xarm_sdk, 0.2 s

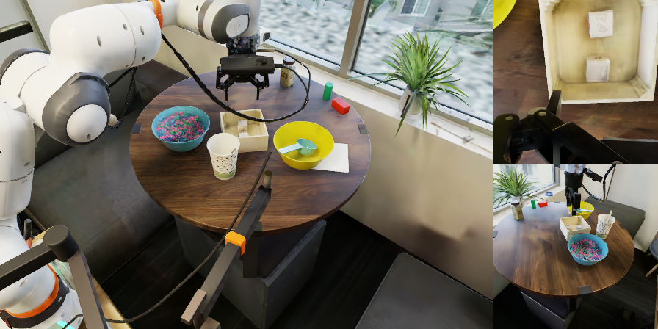R 700 34 131, 0 0 -100, -76 65 0, 84. Camera 104 -579 755, 49 48 -73, 71 -70 1
arm.set_servo_cartesian([700.0, 34.2, 131.5, 179.9, -0.1, -130.9])
arm.set_gripper_position(845)

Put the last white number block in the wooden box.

arm.set_servo_cartesian([700.1, 34.2, 134.4, 180.0, 0.1, -131.0])
arm.set_gripper_position(846)
